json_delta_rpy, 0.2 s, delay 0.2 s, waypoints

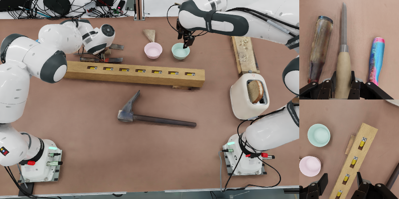R 475 -214 311, 0 0 -100, -95 -31 0, 62. L 659 281 19, 32 36 -88, 94 3 35, 32. Camera -200 -24 1073, 43 -2 -90, -3 -100 1

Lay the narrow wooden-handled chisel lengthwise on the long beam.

{"right": {"position": {"x": 0.4, "y": 0.1, "z": 0.0}, "rotation": {"roll": -0.3, "pitch": -0.1, "yaw": 0.0}}, "left": {"position": {"x": 0.0, "y": 0.7, "z": 0.1}, "rotation": {"roll": 0.1, "pitch": -0.1, "yaw": -0.1}, "grip": 0.52}}
